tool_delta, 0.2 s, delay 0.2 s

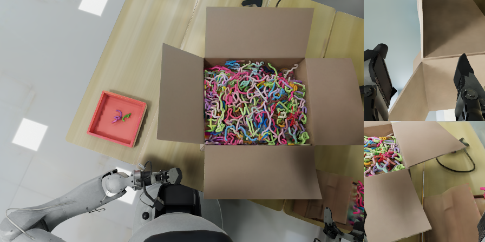R 556 758 -180, 34 9 94, 94 1 -34, 121. L -2 898 -63, 99 6 11, -6 100 0, 66. Camera 1123, 1 99 17, 100 -1 0

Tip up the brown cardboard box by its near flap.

R500500500500500500500 L492499516500500500501
